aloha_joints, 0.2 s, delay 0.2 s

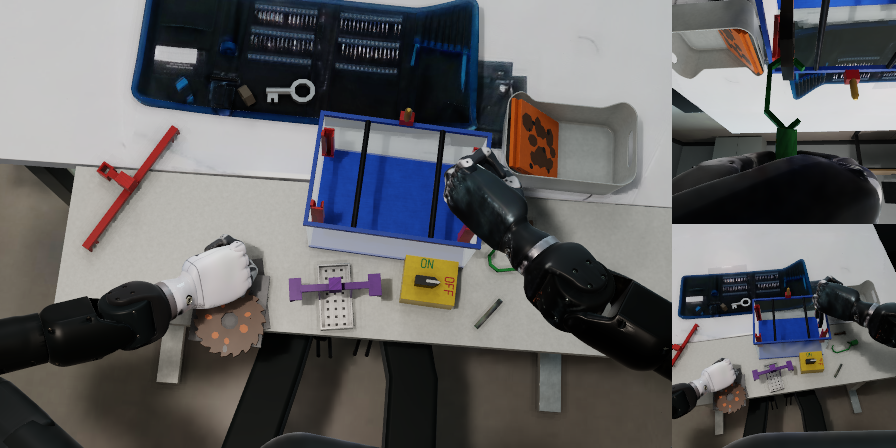R joints -84 -56 76 -19 -63 -2 20, 511 -100 298, 75 -2 -66, 1 100 -2, 15, tips -33 91 166, -36 132 177, -33 94 115, -52 95 112, -70 99 108. L joints -38 66 -72 -26 74 3 -14, 370 229 25, 45 16 -88, 33 -94 0, 48, tips 3 85 165, 5 152 179, 14 99 111, 32 102 111, 50 107 111. Camera 145 10 1279, 25 5 -97, 20 -98 0
[-0.669, 1.146, -1.251, -0.453, 1.291, 0.053, -0.246, 0.56, 0.003, 0.085, 0.165, 0.005, 0.152, 0.179, 0.014, 0.099, 0.111, 0.032, 0.102, 0.111, 0.050, 0.107, 0.111, -1.465, -0.972, 1.329, -0.336, -1.104, -0.029, 0.351, 0.18, -0.033, 0.091, 0.166, -0.036, 0.132, 0.177, -0.033, 0.094, 0.115, -0.052, 0.095, 0.112, -0.070, 0.099, 0.108]

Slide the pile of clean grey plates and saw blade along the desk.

[-0.732, 1.221, -1.180, -0.512, 0.932, 0.038, -0.314, 0.64, 0.003, 0.085, 0.165, 0.005, 0.152, 0.179, 0.014, 0.099, 0.111, 0.032, 0.102, 0.111, 0.050, 0.107, 0.111, -1.327, -0.868, 1.394, -0.378, -1.264, 0.128, 0.526, 0.00, -0.033, 0.091, 0.166, -0.036, 0.131, 0.177, -0.033, 0.094, 0.115, -0.052, 0.095, 0.112, -0.070, 0.099, 0.108]
